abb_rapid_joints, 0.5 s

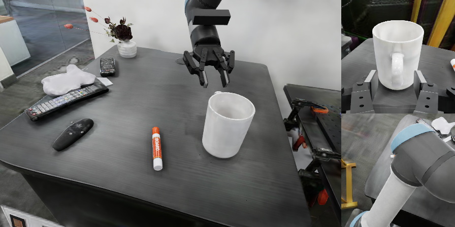R joints -213 -58 98 -69 -55 197, 478 17 111, -30 87 -40, 95 33 0, 42. Camera 503 454 347, 14 -76 -63, -98 -21 4
MoveAbsJ [-212.8,-58.4,98.3,-68.6,-55.4,197.2], vmax, fine, tool0;
g_MoveTo 41.9;

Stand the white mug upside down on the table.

MoveAbsJ [-211.5,-43.8,96.7,-60.2,-50.0,184.5], vmax, fine, tool0;
g_MoveTo 42.1;
